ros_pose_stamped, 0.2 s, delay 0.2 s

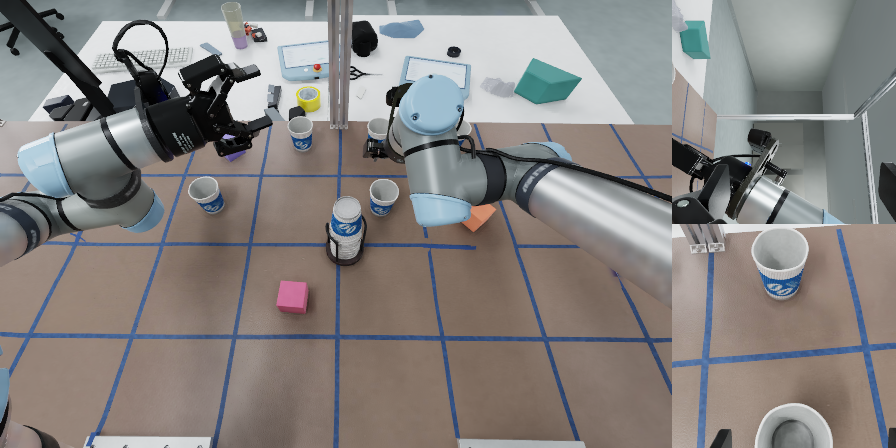R 674 -132 212, 49 -5 -87, -8 -100 1, 87. L 606 115 428, 51 -86 0, 0 0 100, 88. Camera 201 0 734, 49 0 -87, 1 -100 0
right_pose: {position: {x: 0.6742, y: -0.1320, z: 0.2124}, orientation: {x: 0.966, y: -0.039, z: 0.254, w: 0.013}}
right_gripper: {position: 0.0873}
left_pose: {position: {x: 0.6060, y: 0.1153, z: 0.4281}, orientation: {x: 0.681, y: 0.188, z: 0.186, w: 0.682}}
left_gripper: {position: 0.0876}

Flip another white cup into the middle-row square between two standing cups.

right_pose: {position: {x: 0.6681, y: -0.1323, z: 0.2359}, orientation: {x: 0.966, y: -0.039, z: 0.255, w: 0.012}}
right_gripper: {position: 0.0876}
left_pose: {position: {x: 0.6060, y: 0.1153, z: 0.4284}, orientation: {x: 0.681, y: 0.187, z: 0.187, w: 0.682}}
left_gripper: {position: 0.0875}
